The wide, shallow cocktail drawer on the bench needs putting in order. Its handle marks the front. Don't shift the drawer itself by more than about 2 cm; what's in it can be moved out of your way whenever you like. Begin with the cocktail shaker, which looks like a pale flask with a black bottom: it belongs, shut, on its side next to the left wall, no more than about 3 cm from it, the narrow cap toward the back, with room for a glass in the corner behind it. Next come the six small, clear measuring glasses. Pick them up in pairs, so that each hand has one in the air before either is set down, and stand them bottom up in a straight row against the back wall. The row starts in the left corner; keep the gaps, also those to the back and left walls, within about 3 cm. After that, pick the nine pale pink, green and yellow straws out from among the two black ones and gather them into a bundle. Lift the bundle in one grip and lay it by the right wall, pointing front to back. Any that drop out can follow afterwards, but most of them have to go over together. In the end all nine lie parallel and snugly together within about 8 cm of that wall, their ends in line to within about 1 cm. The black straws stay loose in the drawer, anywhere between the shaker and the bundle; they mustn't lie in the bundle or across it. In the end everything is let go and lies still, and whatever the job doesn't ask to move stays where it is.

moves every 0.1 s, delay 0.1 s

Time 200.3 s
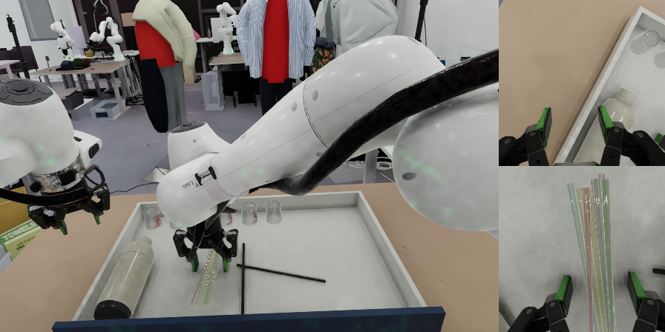C527 R472636391501600499600499491063e553527314 L406599390480591537588500548054e363504268

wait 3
R500500500500500500492
R500500500500500500492
R500499500500500500486
R501500500500500500492
R501500500500500500486
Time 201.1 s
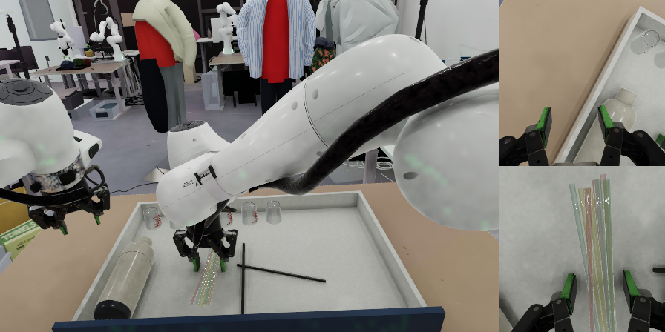C527 R472635391500600499600500491046e553527314 L406599390480591537588500548054e363504268

R501501499500500500492
R501500499499500500486
R500501499499500500492
R500501500499500500487
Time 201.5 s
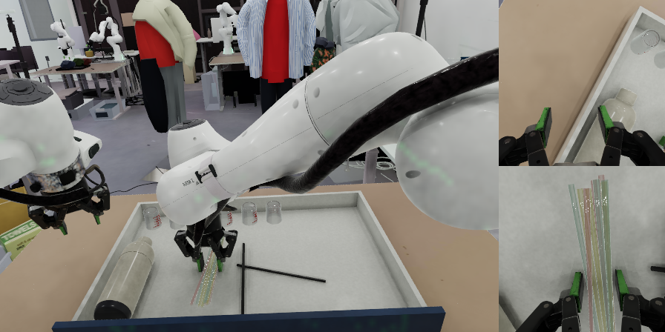C527 R472634391500600499600499491030e553527314 L406599390480591537588500548054e363504268

R500501500500500500492
R500501500500500500471
R499502500500500500475
R499502500500500500477
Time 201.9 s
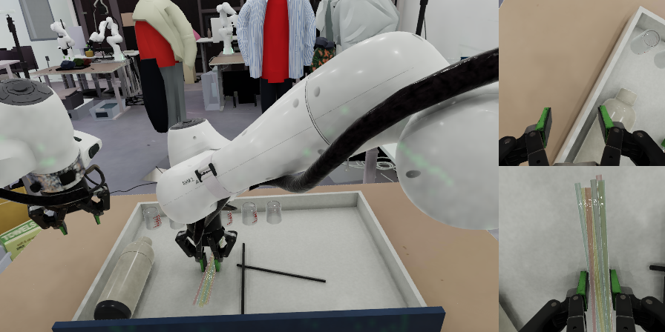C527 R472634391501600499600499491023e553527314 L406599390480591537588500548054e363504268

R499501500500500500477
R499502500500500500478
hold
hold
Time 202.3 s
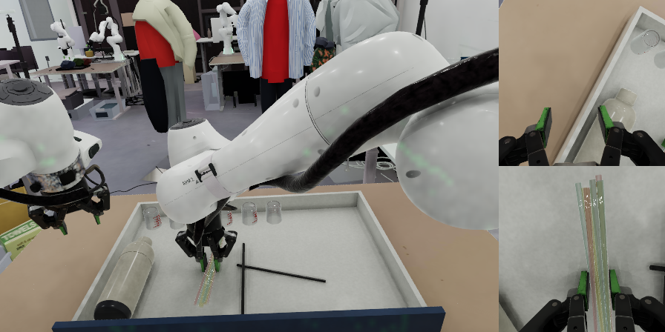C527 R472634391501600499600499491022e553527314 L406599390480591537588500548054e363504268

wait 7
R499499500
R499497500
R500490500
R501483500
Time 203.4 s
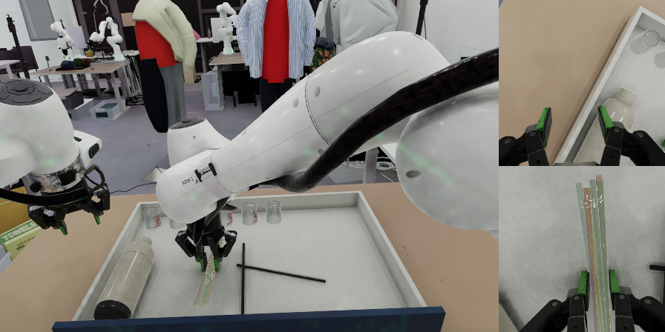C527 R472633391501600499600499491019e554526313 L406599390480591537588500548054e363504268

R510481498500500500480
R517482498500500500489
R518487498499500500495
R512492498
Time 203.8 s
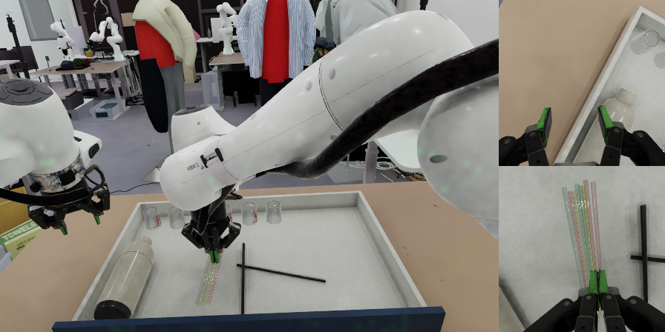C527 R478626390501600499600499490000e557522311 L406599390480591537588500548054e363504268

R506496498
R505496499
R506493500
R506494499
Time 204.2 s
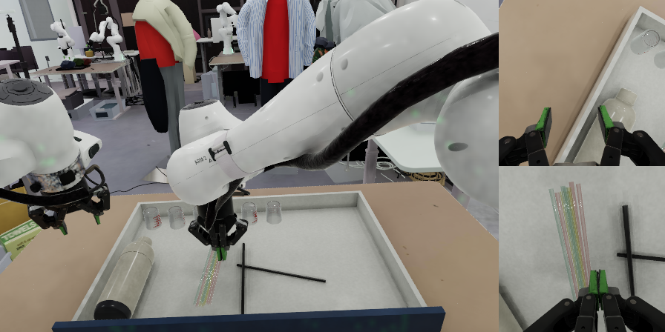C527 R480625390501600499600498490000e559520310 L406599390480591537588500548054e363504268

R506495498
R503496499
R501497500
hold
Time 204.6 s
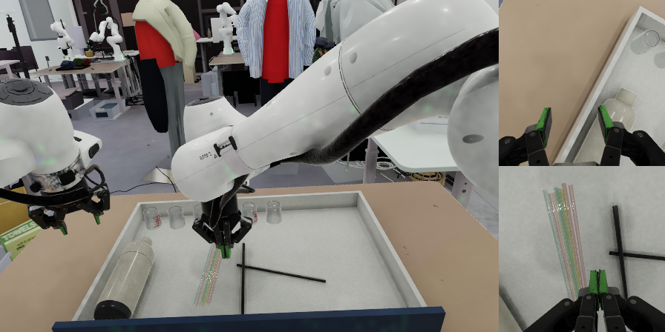C527 R482624390501600499600498490000e560519309 L406599390480591537588500548054e363504268

hold
hold
hold
hold
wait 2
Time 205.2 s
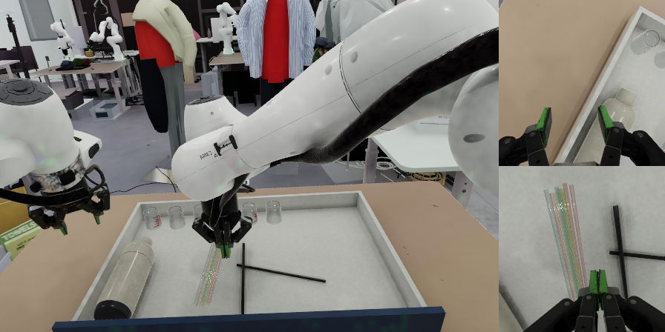C527 R482624390501600498600499490000e560519309 L406599390480591537588500548054e363504268

hold
R491503501500500501540
R485504502500500501540
R482506503500500500540
R486505502500500499533
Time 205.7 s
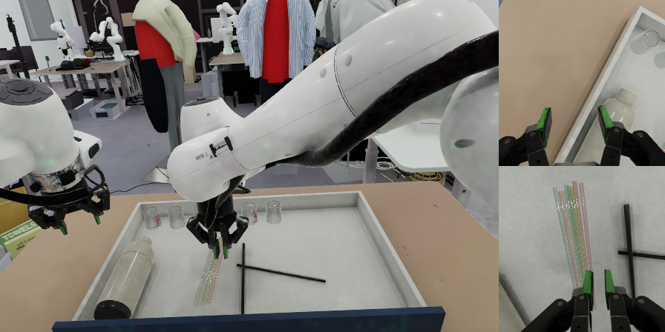C527 R477625390500600498600500491021e559521310 L406599390480591537588500548054e363504268

R490503502501500499524
R492502502501501500515
R493503502501501500505
R493503502
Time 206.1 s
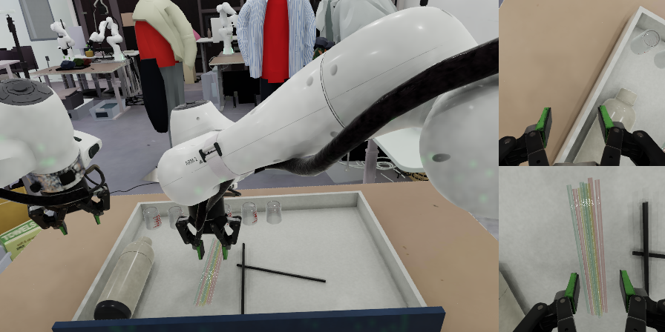C527 R474626390500600499600500490046e556523311 L406599390480591537588500548054e363504268

R492503502
R493502502
R497501502
hold
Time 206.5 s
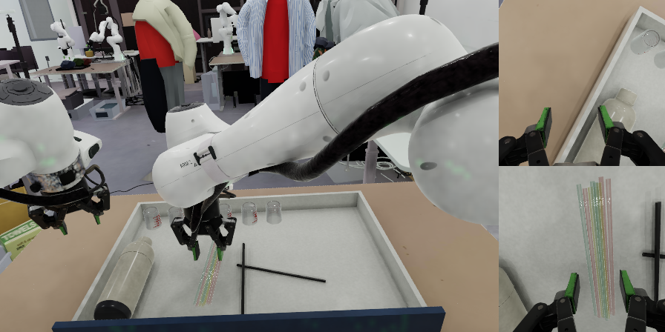C527 R471627391500600499600500490046e555524312 L406599390480591537588500548054e363504268

hold
hold
hold
hold
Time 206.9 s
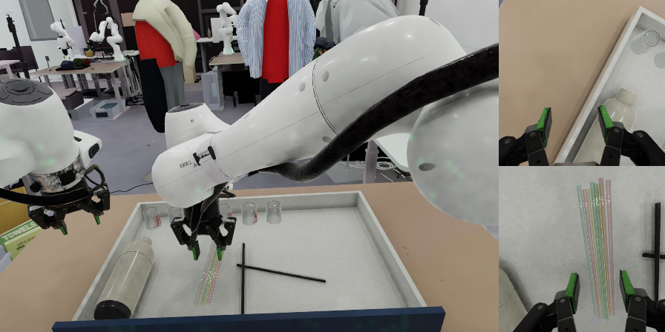C527 R472627391500600499600500490046e555525312 L406599390480591537588500548054e363504268

R500503500
R501506500
R501507500
R501507500
R501506500
R500506500
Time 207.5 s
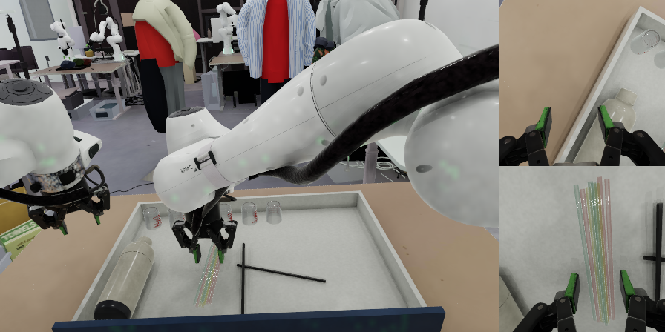C527 R472629391500600499600500490046e554525313 L406599390480591537588500548054e363504268

R499506501
R499507501
R500506501
R500506500
